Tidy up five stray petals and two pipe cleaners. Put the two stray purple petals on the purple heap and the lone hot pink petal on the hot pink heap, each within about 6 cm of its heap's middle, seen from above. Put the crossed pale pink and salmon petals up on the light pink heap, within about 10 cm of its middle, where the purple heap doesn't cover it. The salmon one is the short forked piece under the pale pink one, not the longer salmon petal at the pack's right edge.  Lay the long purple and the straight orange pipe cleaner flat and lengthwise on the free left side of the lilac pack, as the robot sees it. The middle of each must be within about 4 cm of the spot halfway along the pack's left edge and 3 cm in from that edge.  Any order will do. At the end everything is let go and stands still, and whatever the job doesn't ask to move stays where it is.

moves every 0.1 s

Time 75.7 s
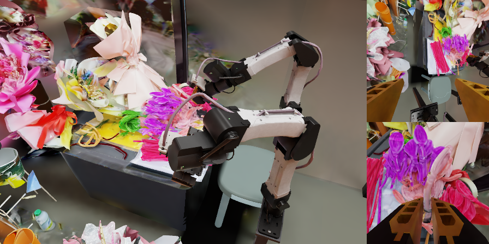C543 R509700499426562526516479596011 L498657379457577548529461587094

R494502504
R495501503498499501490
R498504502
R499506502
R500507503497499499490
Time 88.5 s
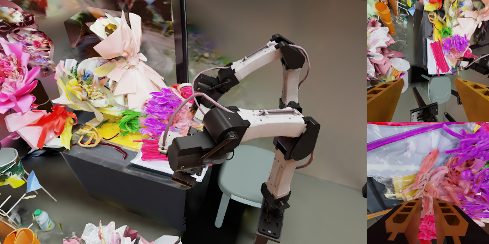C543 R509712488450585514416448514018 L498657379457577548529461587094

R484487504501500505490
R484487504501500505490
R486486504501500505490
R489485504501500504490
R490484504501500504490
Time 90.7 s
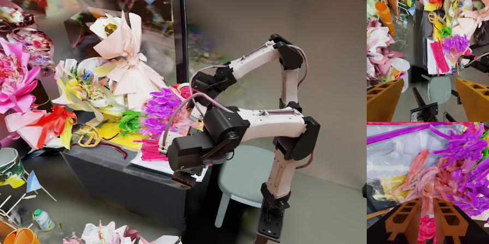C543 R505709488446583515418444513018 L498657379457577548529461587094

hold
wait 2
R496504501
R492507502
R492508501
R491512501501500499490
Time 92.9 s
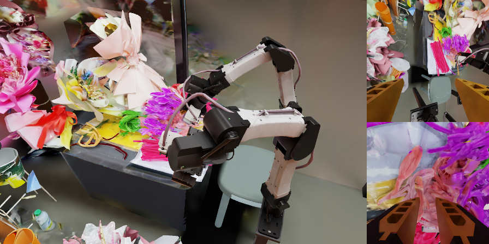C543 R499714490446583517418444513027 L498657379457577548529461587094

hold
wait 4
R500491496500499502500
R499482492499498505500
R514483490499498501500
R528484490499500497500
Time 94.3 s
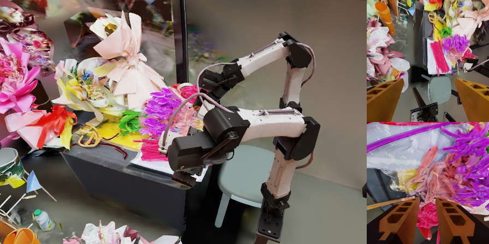C543 R515706488449584517416447513027 L498657379457577548529461587094

R543503500497509500500
R536503500495514501500
R531501500494519501500
R527501499493523501500
R523501499492525502500
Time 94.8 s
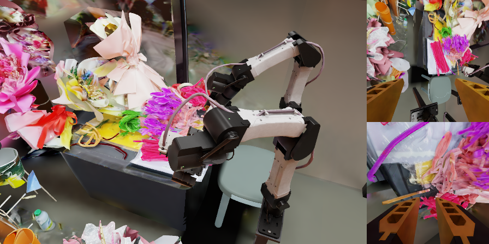C543 R527708490456587522419451531027 L498657379457577548529461587094

R520500499492526503500
R519500500492526503500
R517499499492526503500
R515499499492527503500
R513498497491527503500
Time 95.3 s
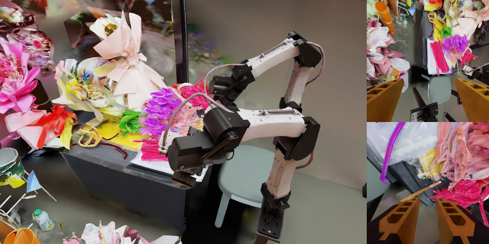C543 R535710491466590528431456558027 L498657379457577548529461587094

R510497497491527504500
R509497496492527504500
R510500496492526503500
R510501496492526502500
R510501496491527502500
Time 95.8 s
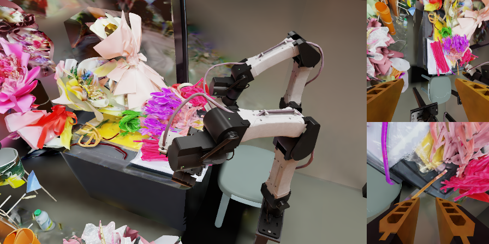C543 R541711491475592530451461578027 L498657379457577548529461587094

R511501496491527502500
R511502496491527502500
R511502495491527502500
R510502496491527502500
R509502497491527503500
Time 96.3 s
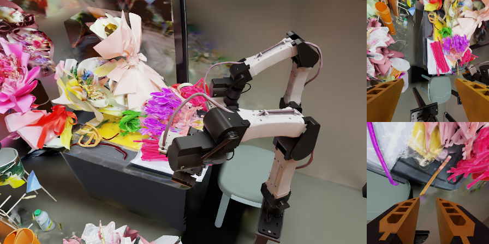C543 R546712491485594529479468592027 L498657379457577548529461587094

R509502498491527503500
R510503497491527502500
R511503497491527502500
R510505497491527502500
R510506497492527501500
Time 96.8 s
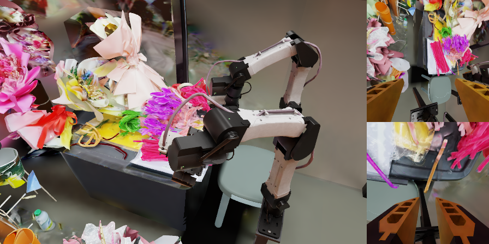C543 R550713490492597525509476597027 L498657379457577548529461587094

R511509499492526500500
R511512500492525500500
R509510499494518500500
R509512498495512499500
R508514498497508499500
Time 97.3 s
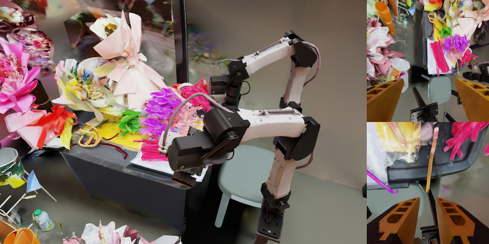C543 R552715491496598520530482594027 L498657379457577548529461587094

R508516500497506498500
R508515501498505498500
R508515501498504498500
R508515501498504498500
R508512500498503498500
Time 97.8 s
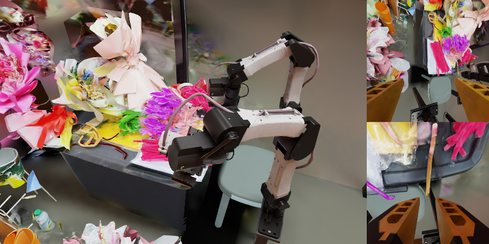C543 R551719492497598520533482593027 L498657379457577548529461587094

R509509499498503498500
R508507498498502499500
R508507498498502499500
R508506498498502499500
R509506498499502498500
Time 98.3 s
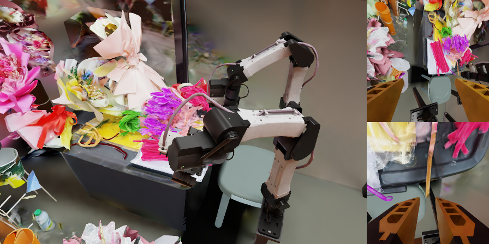C543 R552720492498598519534483593027 L498657379457577548529461587094

R506503498
R503501499
R502500499
hold
hold
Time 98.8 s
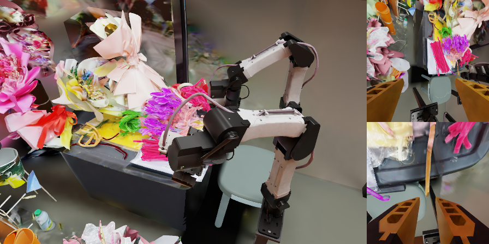C543 R554721491500598518535483592027 L498657379457577548529461587094

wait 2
R499505502500503501500
R499512504500506501500
R499515504500506501500
R501517504500505499500
R502514503500503498500
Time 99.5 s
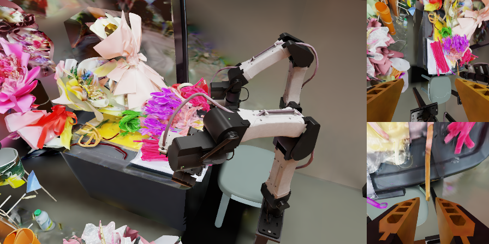C543 R553725492498598518540484590027 L498657379457577548529461587094

R503514502
R502514502
R502514502
R503514502
R502514502
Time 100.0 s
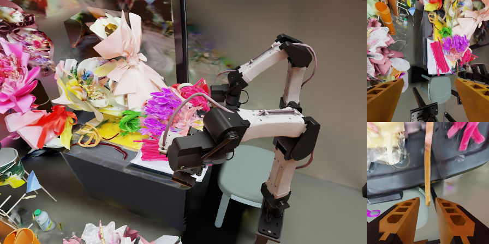C543 R553728492498598518541484590027 L498657379457577548529461587094

R502514502
R502512502
R502509502
R501507502
R501506502
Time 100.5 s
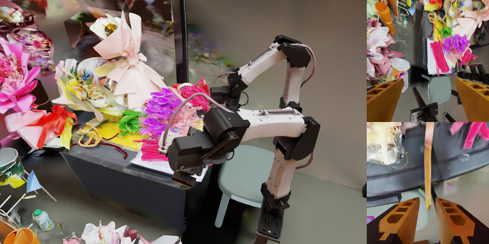C543 R554731492498598518541484590027 L498657379457577548529461587094

R501506502
R501505502
R501505501
R501504501
R500502501
hold
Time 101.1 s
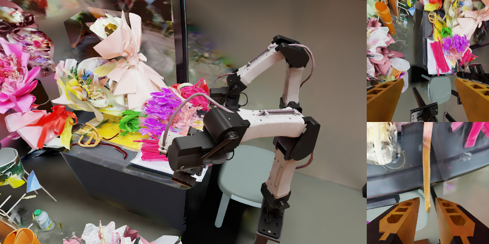C543 R554732492500598518541483590027 L498657379457577548529461587094

hold
hold
hold
R500500500500500500472
R500500500500500500472
R500500500500500500493
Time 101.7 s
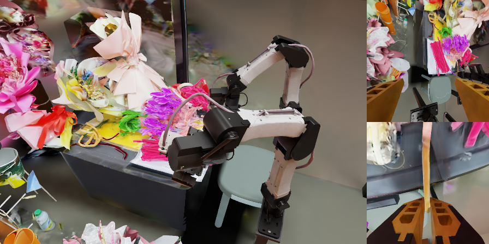C543 R554732492500598518541483590007 L498657379457577548529461587094

R500500500500500500493
R500500500500500500493
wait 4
R497492500500500504493
R493483499500500508493
R494473499500500506493
R495463499500500503493
R493451492499498503493
R486439485497497507493
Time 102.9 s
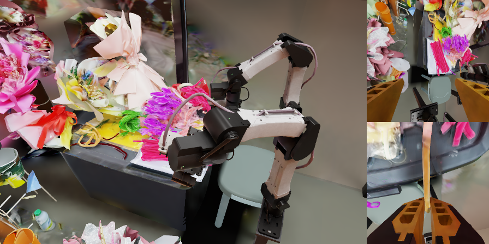C543 R555722492502598518540482590007 L498657379457577548529461587094

R478447474495495510493
R471461465494494512493
R472474460493493510493
R474480460493493508493
R473484459492493508493
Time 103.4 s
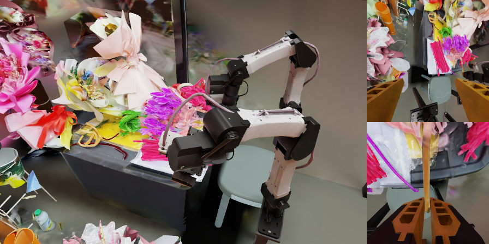C543 R547711481490599512534492594007 L498657379457577548529461587094

R473487459492493507493
R480489470494495506493
R479487469494495507493
R477485465494494508493
R472482458493493509493
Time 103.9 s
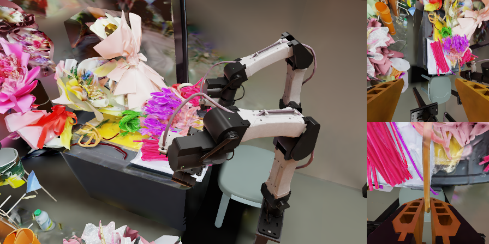C543 R538709468483598503526502597007 L498657379457577548529461587094

R472484457493493508493
R472485457493493508493
R475487460494494507493
R476490459495495506493
R474492458496496506493
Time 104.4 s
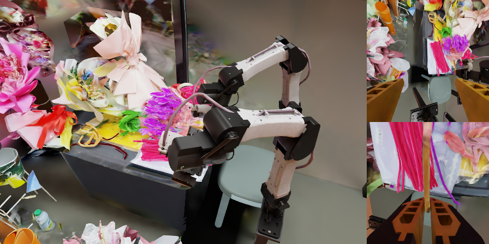C543 R528707453475597495518509598007 L498657379457577548529461587094

R475494460497496506493
R476496460498497505493
R476497459499498505493
R476497460499499504493
R476498461500500505493
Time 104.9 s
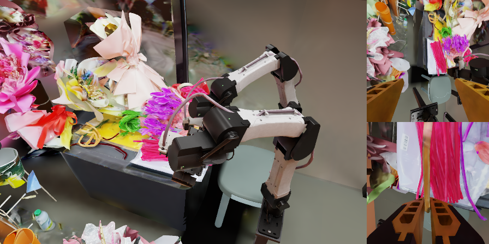C543 R518710438473596491513513598007 L498657379457577548529461587094

R474498463501500505493
R476498464501500505493
R476503471501501503493
R479505479
R481506485501502501493
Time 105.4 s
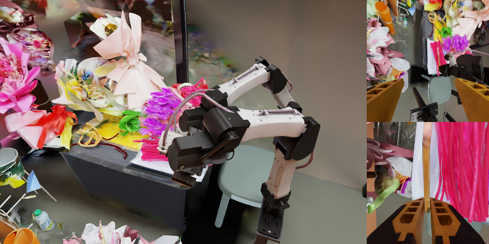C543 R509713426471595491513513598007 L498657379457577548529461587094

R484504487
R488500488
R492500494500501501493
R495499498501501500493
R495500500501501499493
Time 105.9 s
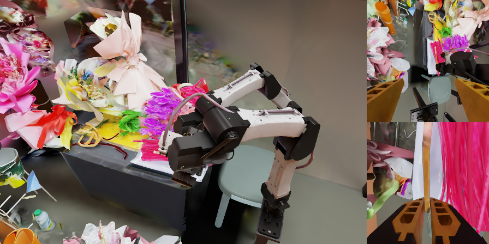C543 R506716425473596492514512598007 L498657379457577548529461587094

R494501500500501499493
R495501500500501499493
R494501502499502499493
R494499502
R495497500
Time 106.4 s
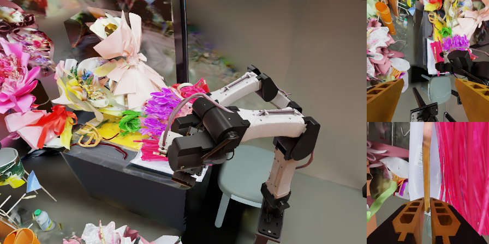C543 R505719426476597494516510598007 L498657379457577548529461587094

R497495498
R497495497
R497495497
R497495497
R498496497
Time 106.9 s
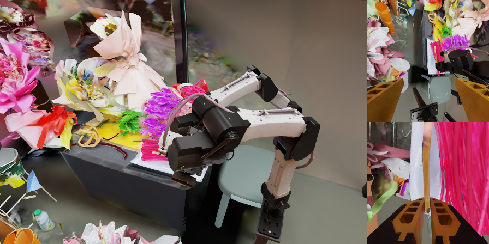C543 R505718426475597493516511598007 L498657379457577548529461587094

R499498498
hold
hold
hold
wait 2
R501505499500500498493
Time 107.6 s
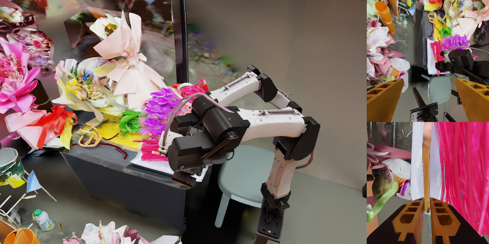C543 R504718426475597493517511598007 L498657379457577548529461587094

R500511499499499496493
R500511499499499497493
R500511500498500497493
R500509501498500497493
R499510501498500496493
